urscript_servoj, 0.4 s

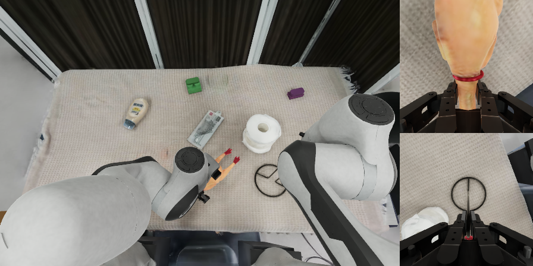R joints 2 -39 -6 -165 -3 124 69, 308 -267 234, -1 2 -100, -90 43 2, 6. L joints -33 -4 -9 -167 -8 159 -36, 242 36 65, -7 2 -100, -69 -73 4, 25. Camera 118 -14 888, 40 4 -92, 4 -100 -3
servoj([0.0278, -0.6872, -0.1052, -2.8712, -0.0519, 2.1708, 1.2117]) # right
rq_move(238) # right
servoj([-0.5693, -0.0752, -0.1651, -2.9119, -0.1340, 2.7706, -0.6293]) # left
rq_move(180) # left

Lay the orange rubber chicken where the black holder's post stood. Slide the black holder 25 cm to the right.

servoj([0.0014, -0.6919, -0.1214, -2.8963, -0.1000, 2.2051, 1.1689]) # right
rq_move(255) # right
servoj([-0.6085, 0.1525, -0.1780, -2.8156, -0.1049, 2.8959, -0.7157]) # left
rq_move(255) # left
